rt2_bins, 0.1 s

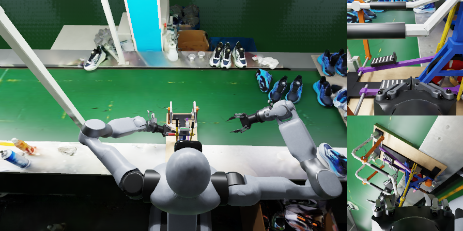R 370 -261 350, 5 72 -69, -85 -34 -40, 65. L 449 35 93, 3 -86 -50, -100 -4 1, 5. Camera -192 33 1330, 54 2 -84, 3 -100 -1

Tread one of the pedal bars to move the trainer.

0 128 128 128 128 128 128 74 130 128 127 128 127 128 255
